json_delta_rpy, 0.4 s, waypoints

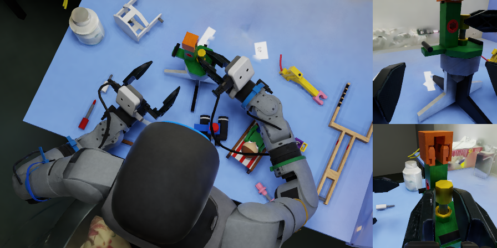R 311 52 166, 36 93 0, 93 -36 0, 17. L 247 125 131, 92 -38 10, -38 -93 1, 81. Camera -14 -32 1008, 20 8 -98, 36 -93 0

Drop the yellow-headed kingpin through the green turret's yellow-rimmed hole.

{"right": {"position": {"x": -0.5, "y": 0.1, "z": -7.8}, "rotation": {"roll": -0.4, "pitch": 0.4, "yaw": 0.0}, "grip": 0.00}, "left": {"position": {"x": 0.1, "y": -0.1, "z": 0.0}, "rotation": {"roll": -0.1, "pitch": 0.1, "yaw": 0.1}, "grip": 1.00}}
